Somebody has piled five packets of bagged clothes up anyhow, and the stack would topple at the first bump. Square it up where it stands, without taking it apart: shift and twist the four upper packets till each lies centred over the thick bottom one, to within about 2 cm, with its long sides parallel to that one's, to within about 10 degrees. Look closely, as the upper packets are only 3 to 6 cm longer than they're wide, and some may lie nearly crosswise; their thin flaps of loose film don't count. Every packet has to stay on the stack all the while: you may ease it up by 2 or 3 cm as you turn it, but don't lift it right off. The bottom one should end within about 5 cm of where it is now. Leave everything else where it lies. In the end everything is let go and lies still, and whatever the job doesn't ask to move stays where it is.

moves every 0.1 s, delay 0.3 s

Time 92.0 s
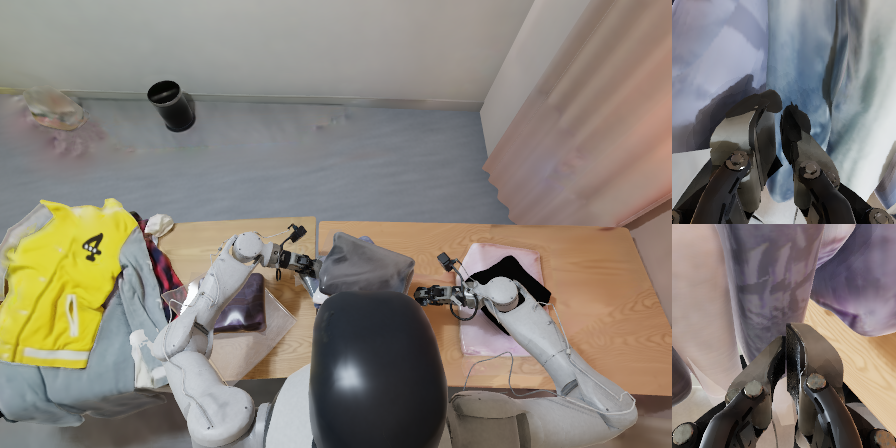C565 R557770314411544511544590494000e638712240 L488771335589545489544411495000e405725271

Le498496501
hold
hold
hold
hold
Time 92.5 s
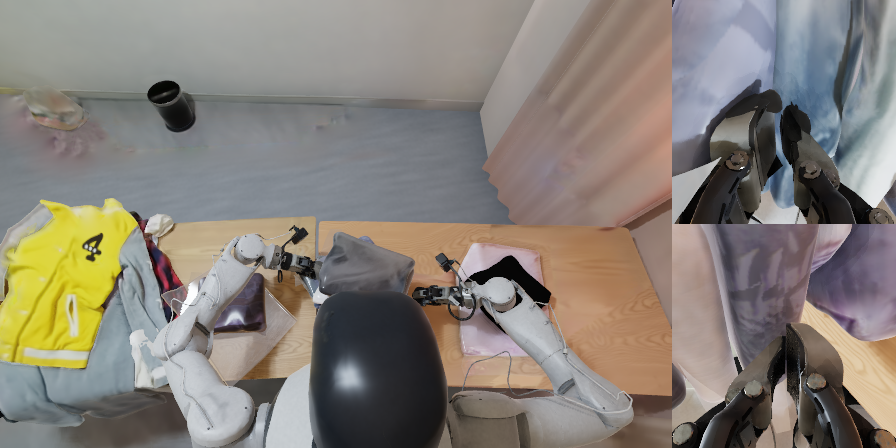C565 R556771314411544511544590494000e638714240 L489772335589545489544410496000e405725271

R494502502 L506501499
R488503504 L511502497
R486500503501499502500 L514501495500501499500
R488496501 L514499493
R491492500501499503500 L513495493499502497500
R490488500501499504500 L514491492499502496500
R490485503501499504500 L511488491499500496500
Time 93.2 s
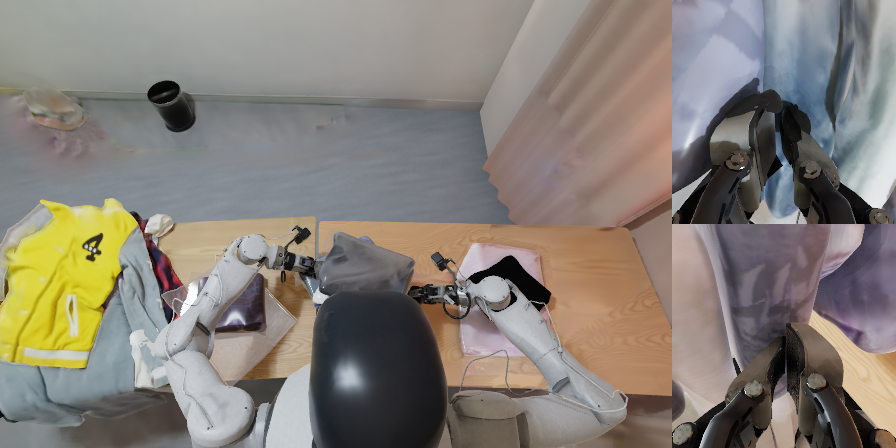C565 R553772315411543511543590495000e637716241 L492772334589544490544410494000e406725271

R489482507501498504500 L510484490500499496500
R487483516502497504500 L506485487500495496500
R486487523502497504500 L503489483500491496500
R484490526501497504500 L503492478500490497500
R482491525501496503500 L504492477500490497500
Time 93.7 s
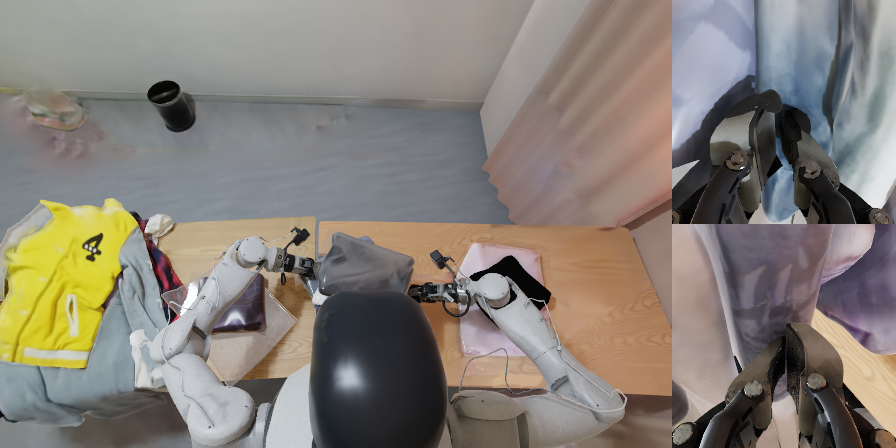C565 R552770317410543509543590494000e636718243 L492770334590544494544410497000e403725267

R481491525501496503500 L506491478500490496500
R479491524501496504500 L506491478500490496500
R477493523501495504500 L507491479500490496500
R476494522500495503500 L508491479500490496500
R475494522500495503500 L510490480500489496500
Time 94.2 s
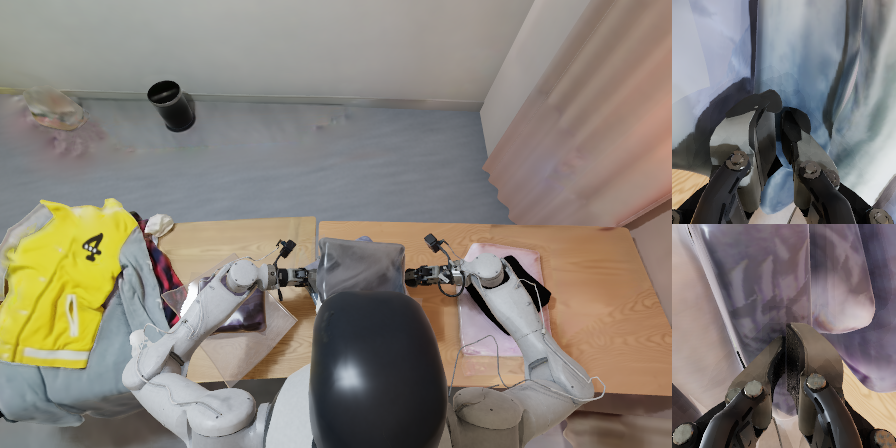C565 R550769330410543506543590496000e628727253 L487769328589543516543410507000e392722253

R474494520500495503500 L511490481500489497500
R472495518500495503500 L511489482500490497500
R471495518500494503500 L512488483501490496500
R470496517500494502500 L513488485501489496500
R469496516500494502500 L514487486501490496500
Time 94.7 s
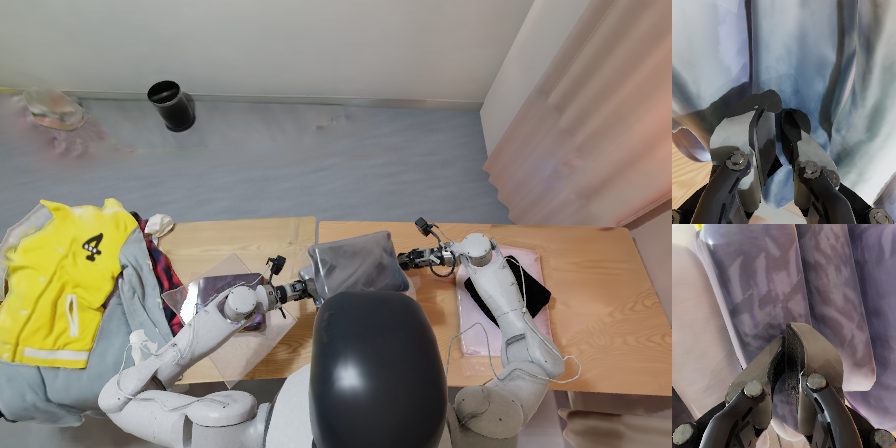C565 R544769343410543503543590498000e618731266 L485770322582544537541410517000e385717241

R475496507500495503500 L514487490502495496500
R477498502499495503500e487493516 L514488493502497495500
R477501501499495502500e486492517 L512490495502495496500
R482503501500496500500 L510494496502497497500
R488505498 L510497496501500497500
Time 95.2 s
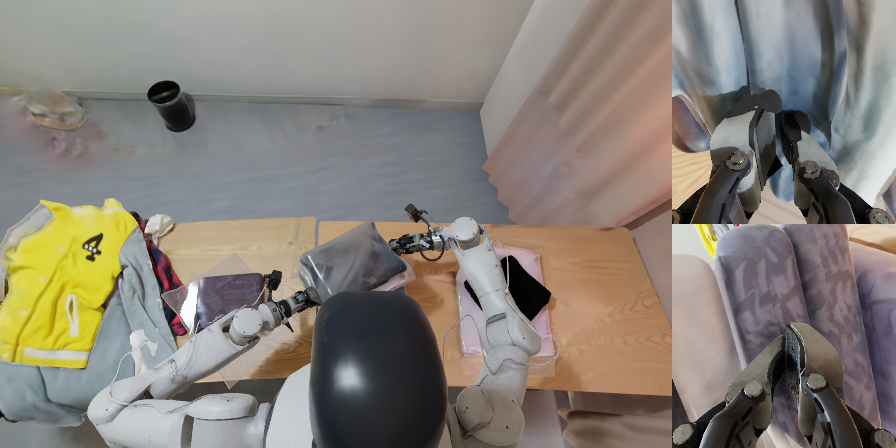C565 R538769354410543501543590500000e608730278 L485770317574544551537410524000e383714235

R492507496499498500500 L508499498
R493507494 L506496500
R496506495 L504496499500501498500
R498506497499499499500 L502497497
R500506498e502494503 L501498496499501499500
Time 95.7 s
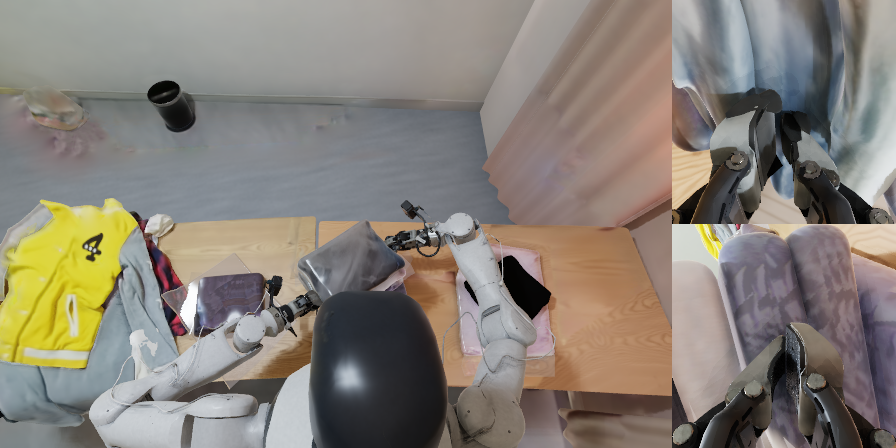C565 R536770357409542500542591501000e606728282 L486772315572544554536410526000e384715234

R502505500e503493504 L499500496499500500500
R504505501500500498500 L497502495
R503502501 L497503497
L499502498
hold
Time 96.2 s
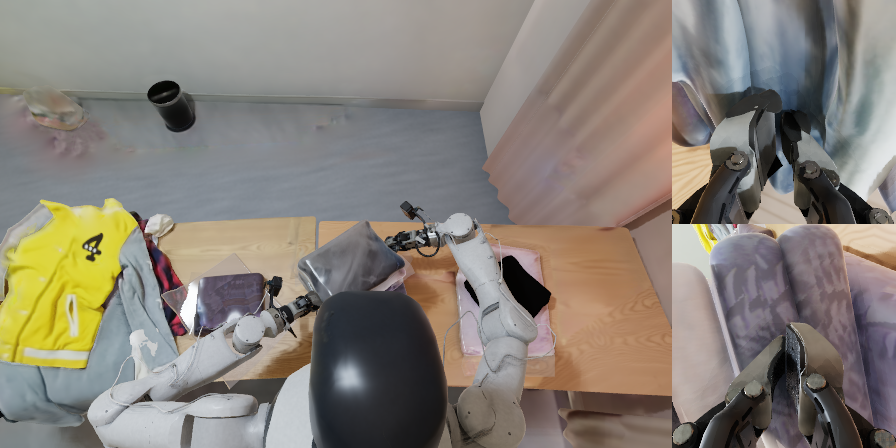C565 R536772357410543499543590500000e606726283 L486771314573543554535410526000e383714234

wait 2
R505506505500501500500 L493506495
R509511509500502500500 L487510490
R507516508499504500500 L484518488
R503516505500504500500 L487519490
R501516503500504500500 L490518492
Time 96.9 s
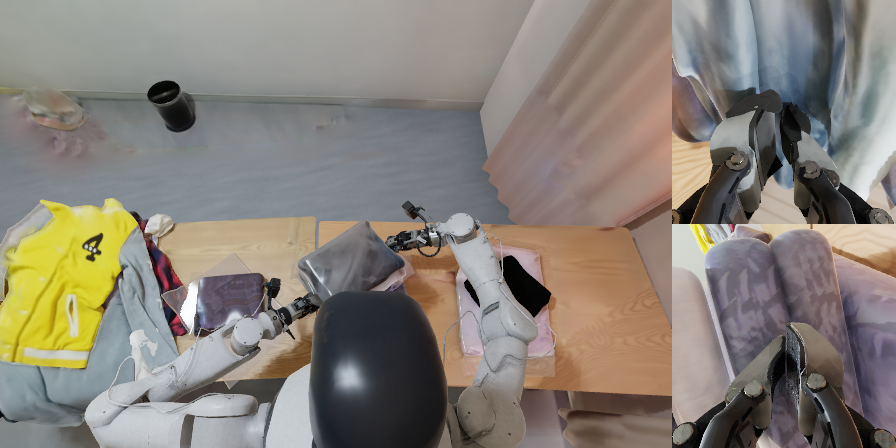C565 R538773358410544501544590500000e605726283 L484772313573543554534410526000e383713233

R501513502499503500500 L492514493
R500509501 L494510495
R497507499500501501500 L498509498
R496506497500502501500 L500509499
R495506496e507500496 L502508500
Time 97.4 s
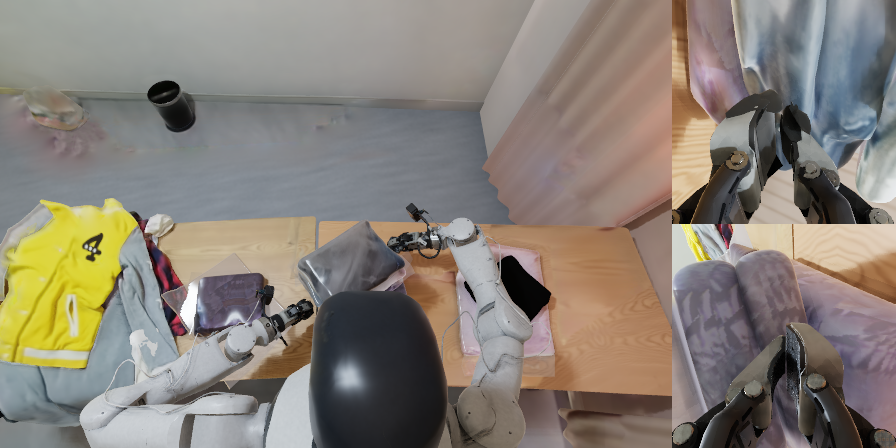C565 R540780361410544506544590497000e603728284 L479779309572543554535410526000e382711231

R497504497e506498497 L502508500
R498506496500501499500 L502508501
R497505497 L502507501
R499504497 L501503501
R499501498
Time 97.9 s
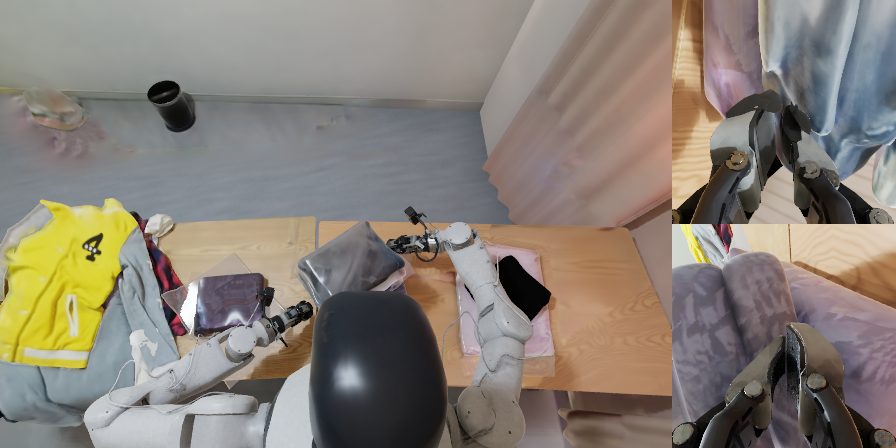C565 R539783360410543508543590496000e604728283 L478783309572544554535410526000e383713231

hold
hold
hold
hold
R496502496 L506502503
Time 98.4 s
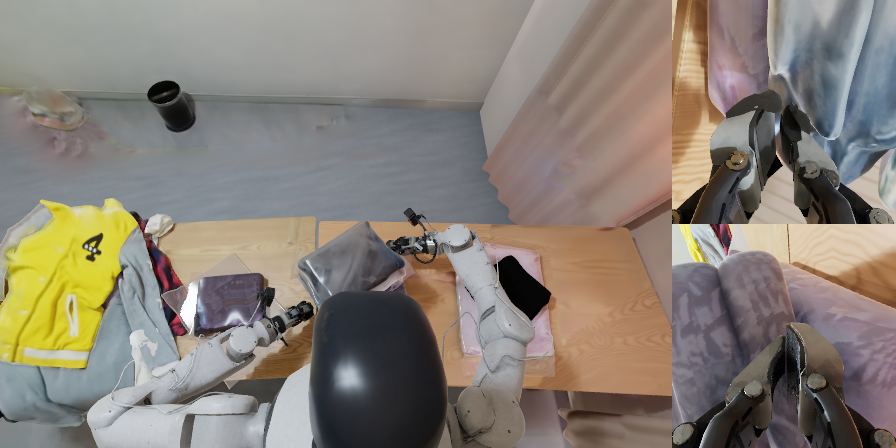C565 R538784359410543509543590495000e605729282 L479785309572544554535410526000e383715231

R491503493 L511504506
R487503489500498500500 L511499507
R487501487499497501500 L509494507501500499500
R488497488499496502500 L508487507503500498500
R484493486499495503500 L510481509504500496500
R486489485499495503500 L510477510504503496500
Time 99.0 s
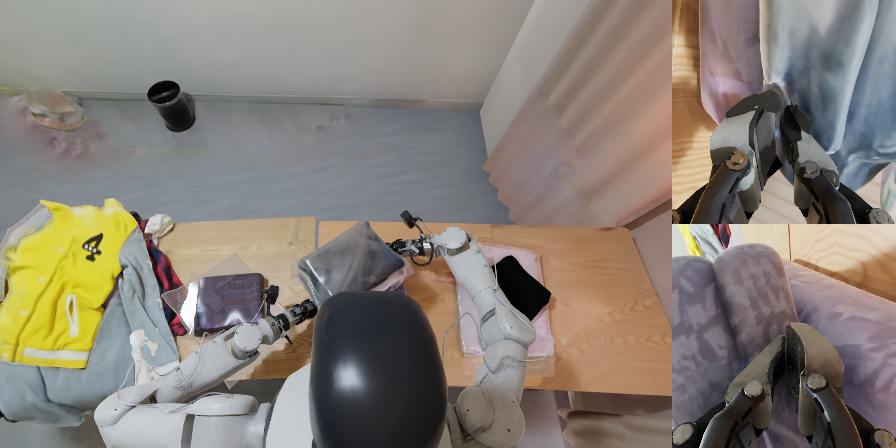C565 R535784357410544509543590496000e606730280 L482785311572544553535410527000e385718232

R489484484499495504500 L510474511504505496500
R495485479500495504500 L509475517505510496500
R500488474500496504500 L508480520504514496500
R502492471500496504500 L509482524504515496500
R503492472500496504500 L511482525505515496500
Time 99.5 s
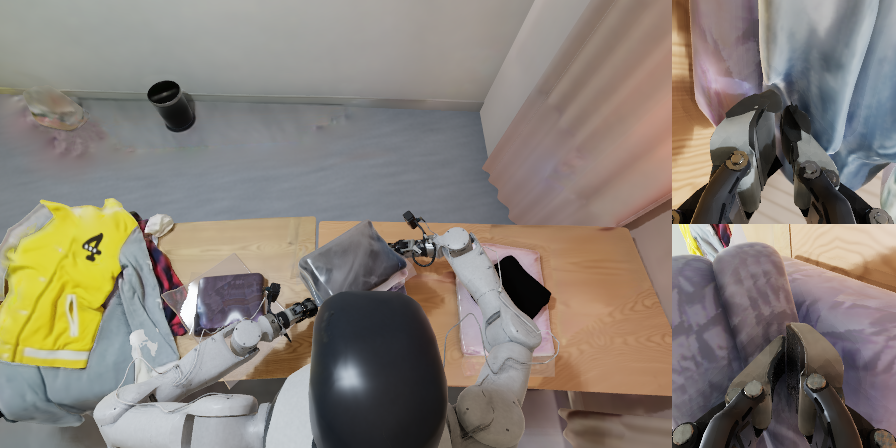C565 R537782355411544509543590495000e610729278 L482784311575544549536410525000e385718234

R502492473500497504500 L512482525505515496500
R502491473500497504500 L514483524504515495500
R501491473500497504500 L516484523504515495500
R501490474500497504500 L518485522503516496500
R497492476500497504500 L517487520503513496500
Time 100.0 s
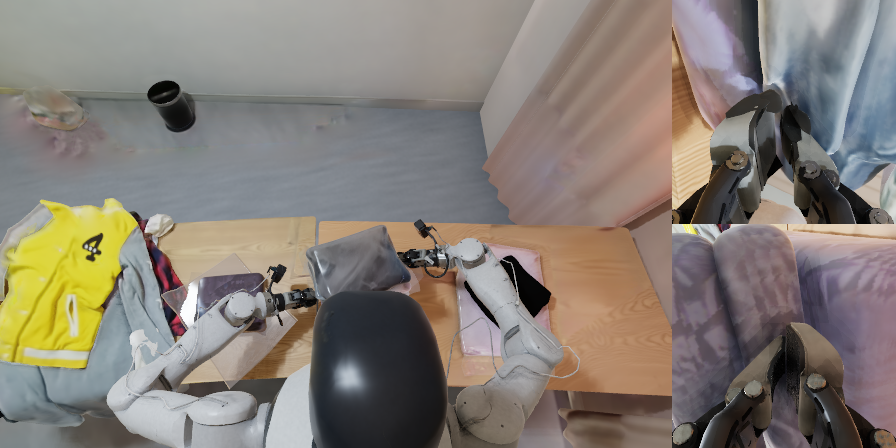C565 R546781346410543510543590495000e619727269 L483783319586544527542410515000e388722243

R494494480501497504500 L517488518503510496500e519514523
R493498488501497503500 L513494510502505497500e513511512
R492500494500498502500 L509497507502501498500
R491500497 L506499504
R491499497 L506497503
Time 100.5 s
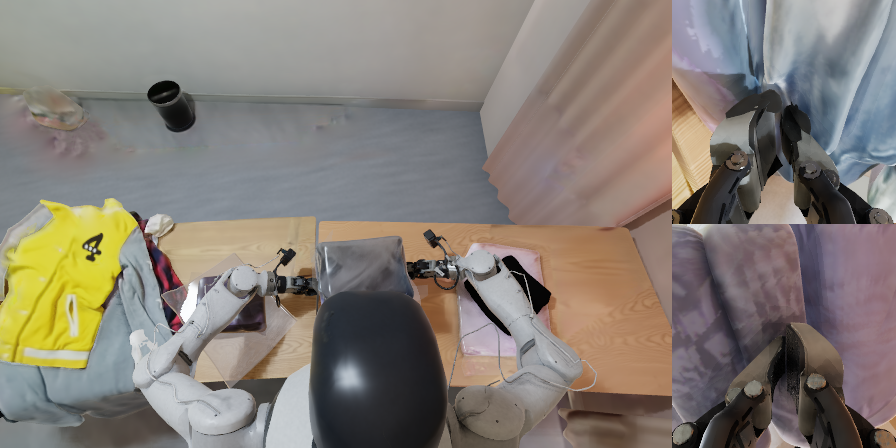C565 R552782338410543511543590494000e626725262 L485784326590544508543410505000e396727254

R493497497500498501500 L504496502501500499500
R496497498 L501497501
R498497499 L499498500500499500500
R500498499501499500500 L496499500
R502500500 L494502500500500501500
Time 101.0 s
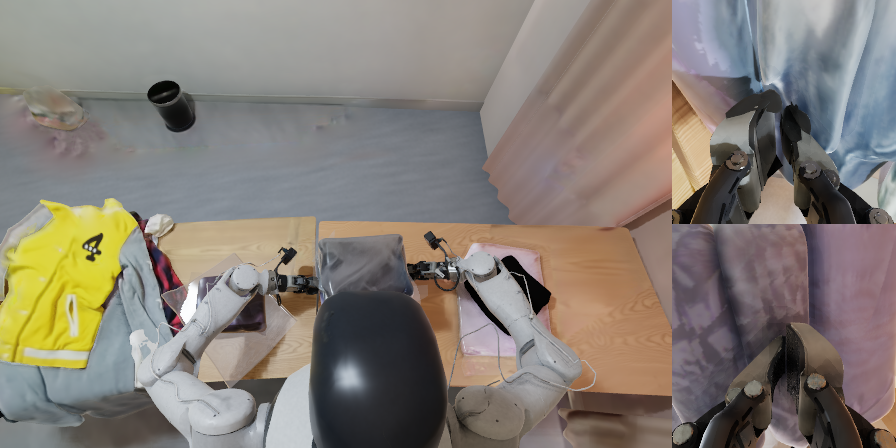C565 R552784338411544511543590494000e626725261 L485785327590544508543410504000e397729255

R503500500e499503498 L494503500
R502500500 L496502500
hold
hold
hold
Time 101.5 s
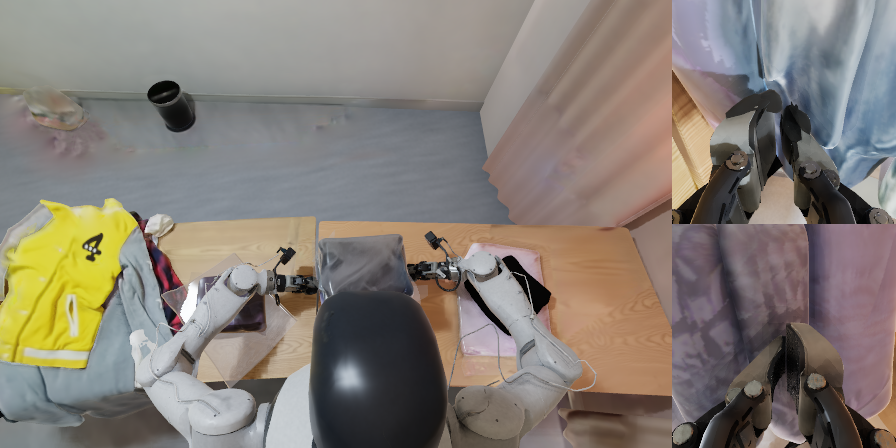C565 R553783337411544510544590495000e626725261 L484785327590544508544410504000e397728255

hold
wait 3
R510492503503502502514 L490492501504497498514
R520484505507504504514 L480483502507495497514
R533475507512507505535 L467475505511493495535
R540470507514507507525 L462469506515492493526
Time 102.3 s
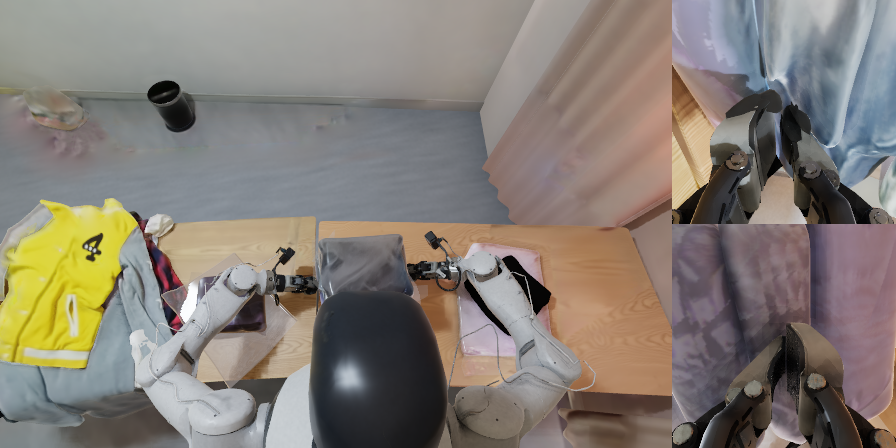C565 R553783338410543511543590496001e626725260 L483784327590543509543410503001e396727254

R544469507514508507538 L457468508515490494539
R545470507514508507526 L457468509514490494526
R545469506514508507539 L457468511515491493539
R545470506514508507526 L457469513515491493526e493491483
R546470506514508507539 L456469516515490494539
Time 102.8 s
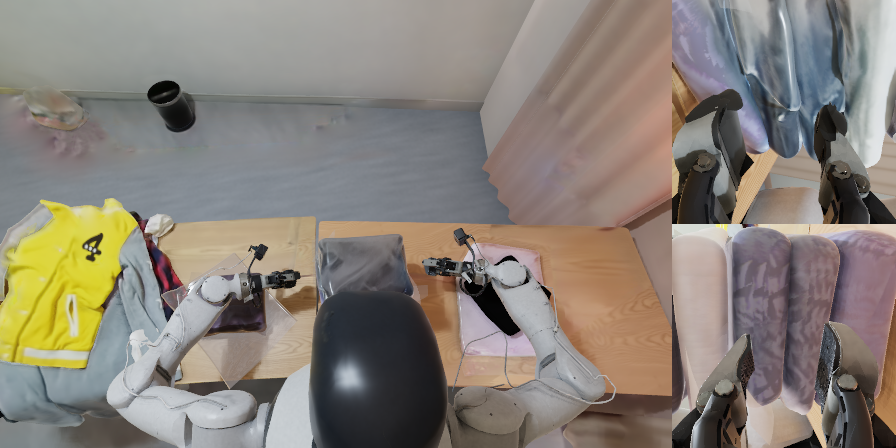C565 R570768340408527529532594513051e633720252 L466770331591529530534407487051e387720244

R546470505514508507526 L456468518515490493526
R540475505512507506529e502501490 L463474516512491494529
R533480503509506504516e500505492 L470480514509493496517
R517489502505504503510 L484489508505496498510
R506498501 L494497503e503507497
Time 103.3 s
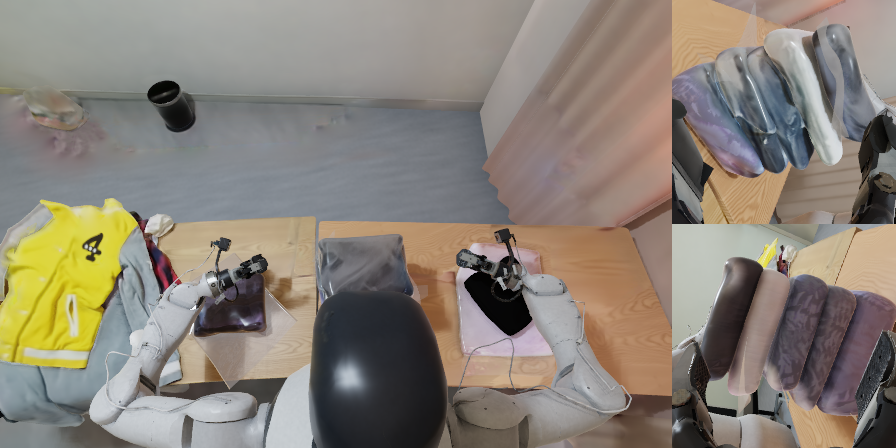C565 R591752343411506545523591534108e637714246 L445753339587506548524409467107e384715238

Le503507497
hold
hold
hold
hold
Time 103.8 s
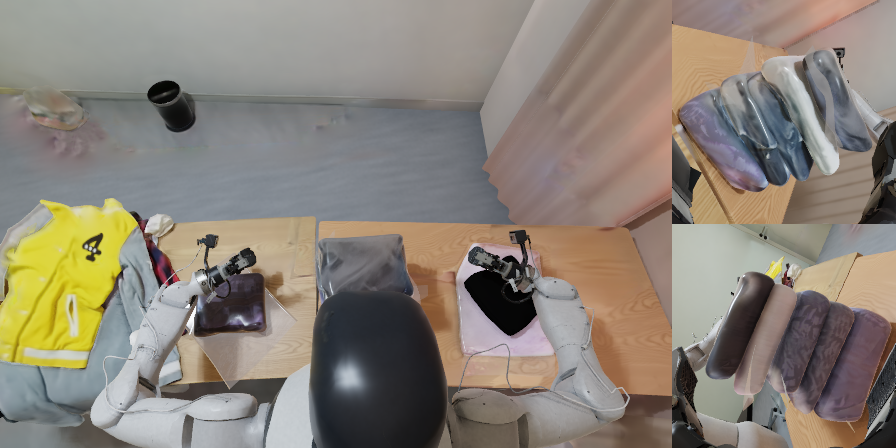C565 R597749343413500549522590539120e636716244 L439749341585500553524411462119e384716237

hold
hold
hold
hold
hold
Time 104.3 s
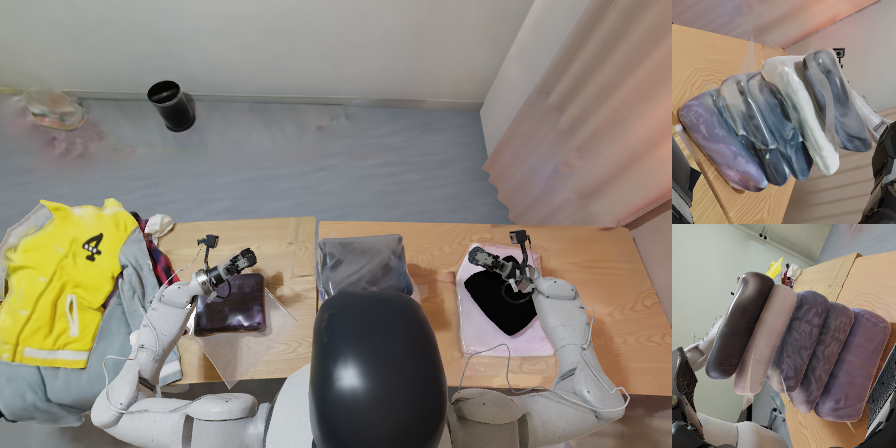C565 R597749343413500549522589539120e636716244 L439749341585500553524411462119e384716237

hold
hold
hold
hold
hold
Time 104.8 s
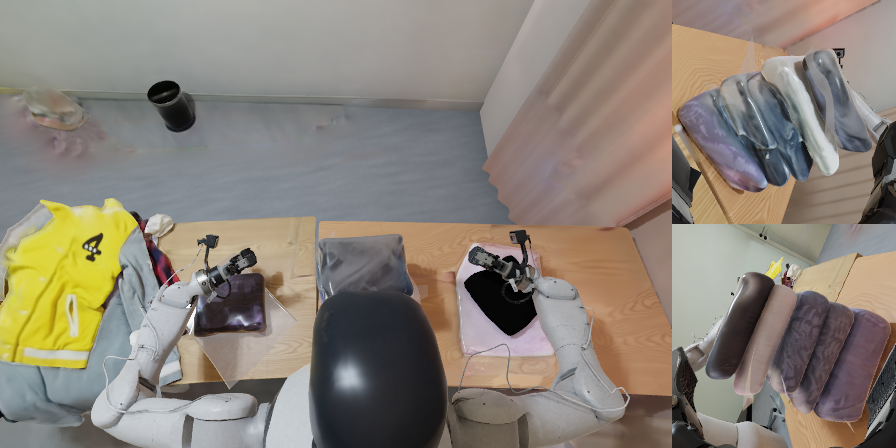C565 R597749343413500549522589539120e636716244 L439749341585500553524411462119e384716237

hold
hold
hold
hold
hold
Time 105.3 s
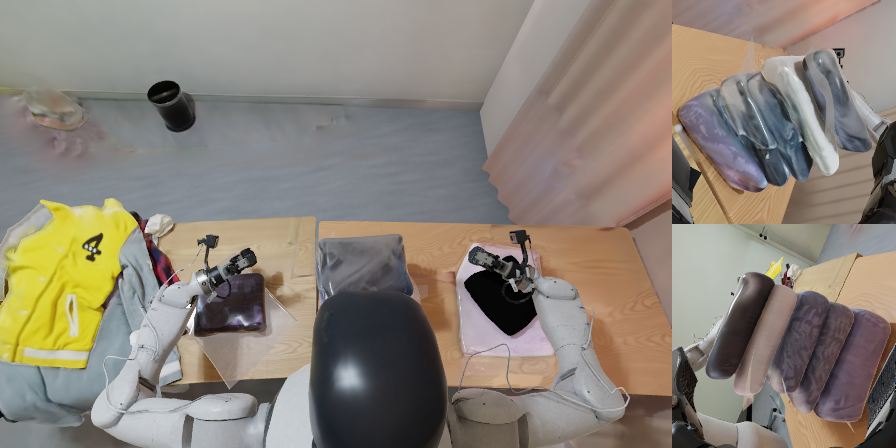C565 R597749343413500549522589539120e636716244 L439749341585500553524411462119e384716237

done
